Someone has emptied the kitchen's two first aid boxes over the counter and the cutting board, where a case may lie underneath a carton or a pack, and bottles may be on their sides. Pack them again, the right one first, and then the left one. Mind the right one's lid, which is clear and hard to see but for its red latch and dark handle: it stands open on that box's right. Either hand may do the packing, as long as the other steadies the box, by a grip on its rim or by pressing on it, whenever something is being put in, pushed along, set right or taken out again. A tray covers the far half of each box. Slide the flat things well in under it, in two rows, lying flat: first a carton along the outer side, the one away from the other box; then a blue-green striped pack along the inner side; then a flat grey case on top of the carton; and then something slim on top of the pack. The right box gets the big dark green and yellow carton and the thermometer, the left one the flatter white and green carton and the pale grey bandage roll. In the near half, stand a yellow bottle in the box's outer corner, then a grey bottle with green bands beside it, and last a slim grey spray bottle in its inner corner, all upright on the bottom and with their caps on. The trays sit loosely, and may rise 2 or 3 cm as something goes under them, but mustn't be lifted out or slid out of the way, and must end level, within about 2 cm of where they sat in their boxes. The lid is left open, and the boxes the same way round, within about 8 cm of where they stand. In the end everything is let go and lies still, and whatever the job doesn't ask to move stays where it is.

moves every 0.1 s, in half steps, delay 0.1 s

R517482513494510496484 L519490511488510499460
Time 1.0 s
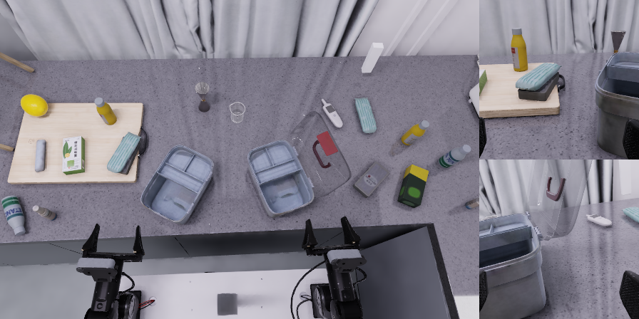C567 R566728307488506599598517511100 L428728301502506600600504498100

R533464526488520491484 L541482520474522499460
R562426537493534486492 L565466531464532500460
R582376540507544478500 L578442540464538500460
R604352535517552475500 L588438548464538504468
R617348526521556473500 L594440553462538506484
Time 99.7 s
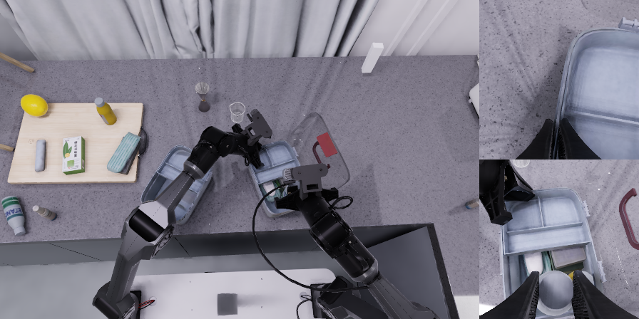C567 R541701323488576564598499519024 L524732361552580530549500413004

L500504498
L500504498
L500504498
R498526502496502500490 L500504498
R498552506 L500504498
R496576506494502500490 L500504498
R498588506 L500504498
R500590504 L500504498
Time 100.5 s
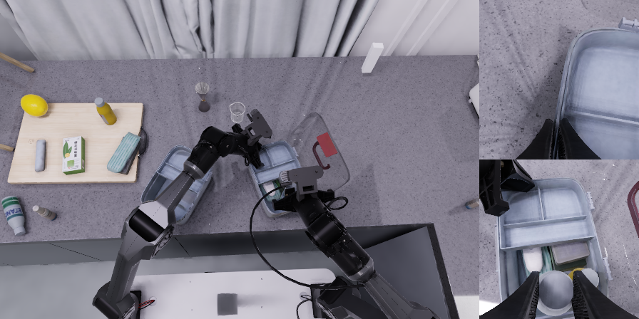C567 R540708323489577562598498520024 L524732361552580530549500413004

R502588504 L500504498
R502576502502500504490 L500504498
R502564502 L500504498
R502538500 L500504498
R504516500 L500504498
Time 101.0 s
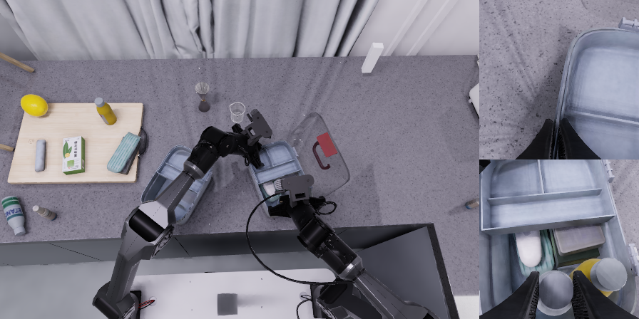C567 R540724324489578562598498521024 L524732361552580530549500413004

R506506498 L500504498
R506506496 L500504498
R508506496 L500504498
R508506496 L500504498
R506504496 L500504498
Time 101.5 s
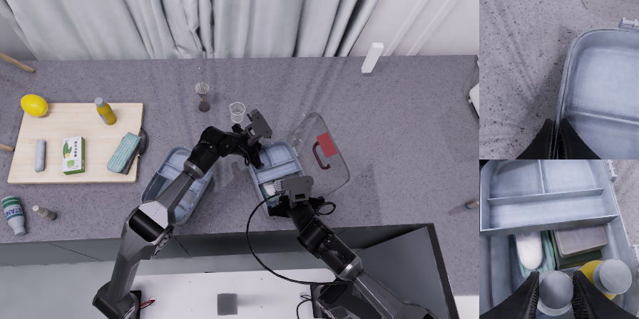C567 R540725325488577563598499521024 L524732361552580530549500413004

R504504496 L500504498
R504504496 L500504498
R504504498 L500504498
R502504498 L500504498
R502504498 L500504498
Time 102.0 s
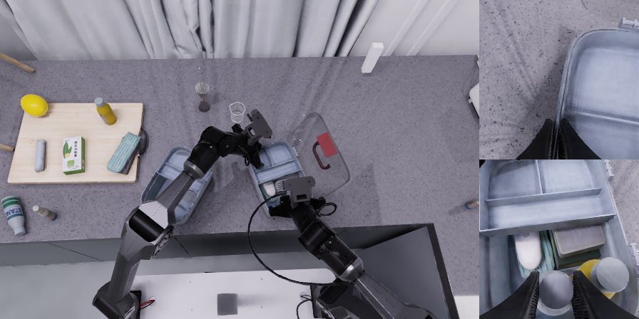C567 R540725324487577563598500520024 L524732361552580530549500413004

R502504498 L500504498
R502504498 L500504498
R502504498 L500504498
R502504498 L500504498
R500504498 L500504498
L500504498
L500504498
L500504498
R500502498498500498514 L500504498
R500502498498500498509 L500504498
R500502498498500498507 L500504498
L500504498
R496496504 L500504498
R496496504 L500504498
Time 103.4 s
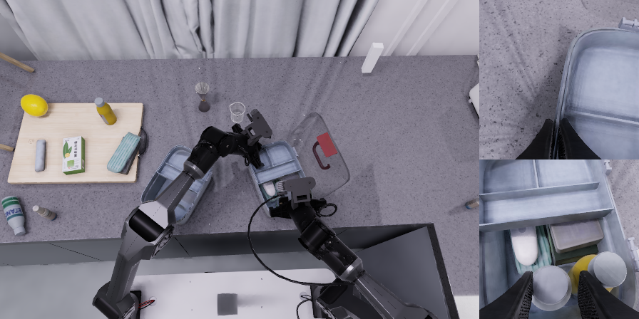C567 R541726324489578562598499519033 L524732361552580530549500413004

R496488496500494506500 L500504498
R498480490500490510500 L500504498
R498468490502480508500 L500504498
R498454494508474506500 L500504498
R496444500514470501513 L500504498
R496438504520468497513 L500504498
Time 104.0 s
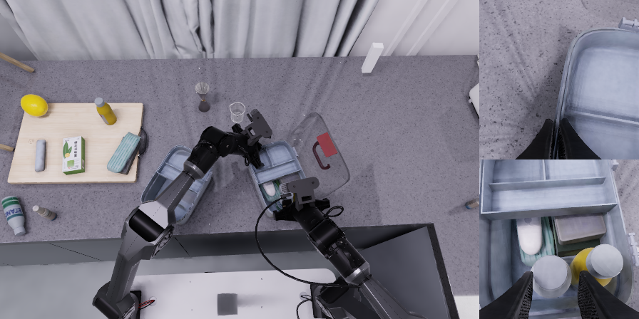C567 R542724321482579558596501528036 L524732361552580530549500413004

R515414513533472488507 L500504498
R535392522545474482500 L500504498
R563370529553488477500 L500504498
R583360532557498473500 L500504498
R601362531553514477500 L500504498
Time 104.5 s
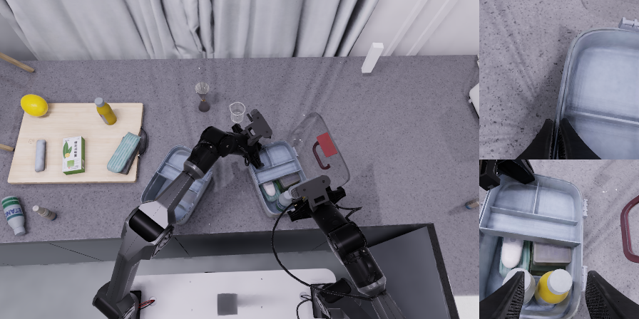C567 R549708324482568571589481541045 L524732361552580530549500413004

R615366532549526476500 L500504498
R629386528539540484500 L500504498
R639402527532552492500 L500504498
R649428521522562503500 L500504498
R653448518514568509500 L500504498
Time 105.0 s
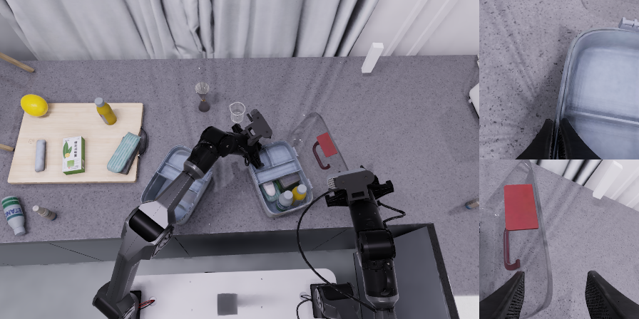C567 R576690328512553584592463510045 L524732361552580530549500413004

R657474516507570516500 L500504498
R658498512501570522500 L500504498
R658516506499566524500 L500504498
R654522502501564528500 L500504498
R650530499501558528500 L500504498
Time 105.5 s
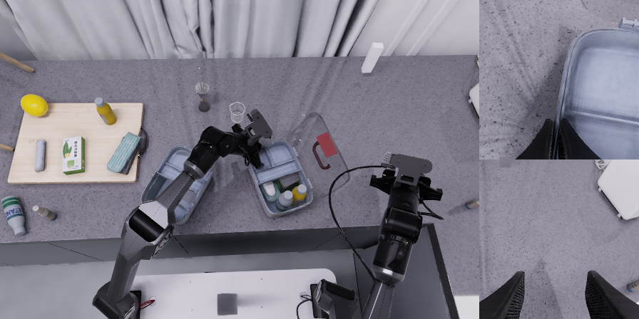C567 R613692329547561564588473461045 L524732361552580530549500413004

R648534497503556526500 L500504498
R649536493505550524500 L500504498
R647540491507548522500 L500504498
R645540489509542520500 L500504498
R645538489511540517500 L500504498
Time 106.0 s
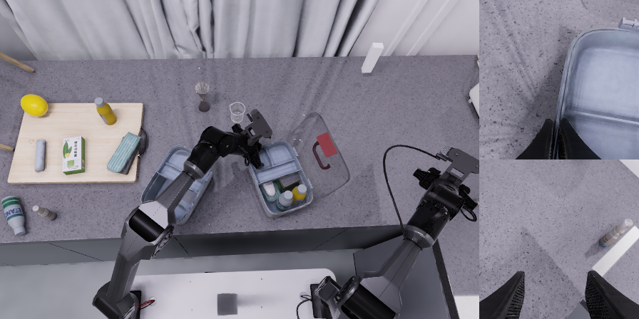C567 R641704327554573542573484434045 L524732361552580530549500413004

R643536489515534513500 L500504498
R643532491518532509500 L500504498
R631522492520526503500 L500504498
R618512494520522499500 L500504498
R592496497520516495500 L500504498
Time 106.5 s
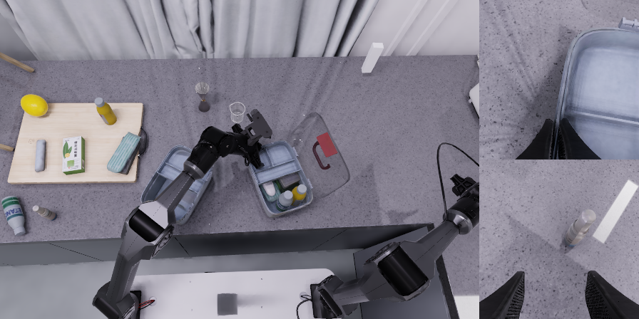C567 R669721323551581528556493418045 L524732361552580530549500413004

R572480500520512491500 L500504498
R542462504519506489500 L500504498
R522448507517502487500 L500504498
R510442508515500485500 L500504498
R506438508515500485500 L500504498
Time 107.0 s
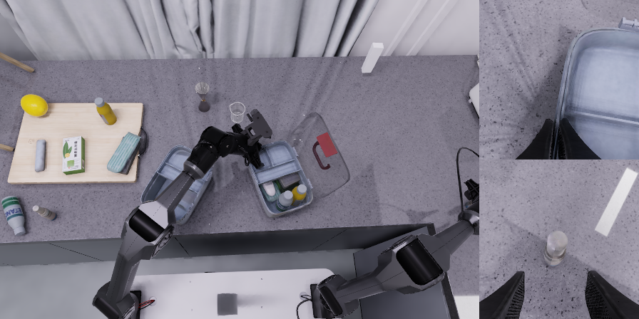C567 R680728321550582527551497414045 L524732361552580530549500413004

R506440508515500485500 L500504498
R504444504511500487500 L500504498
R502456502508500490500 L500504498
R500474502504500494500 L500504498
R500490500 L500504498
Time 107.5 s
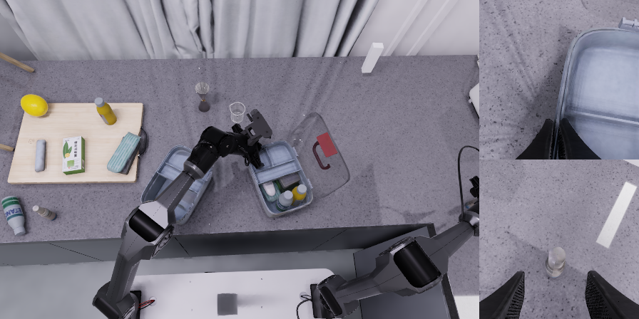C567 R681721322555577531550499414045 L524732361552580530549500413004

L500504498
L500504498
L500504498
R516522509 L500504498
R531542516 L500504498
R543556520 L500504498
R545568520 L500504498
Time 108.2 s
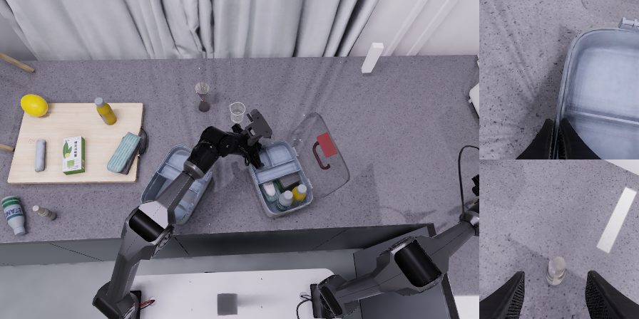C567 R683722324557576532551499414045 L524732361552580530549500413004

R529550513 L500504498
R516528507 L500504498
R506510502 L500504498
R504504500 L500504498
R504506500 L500504498
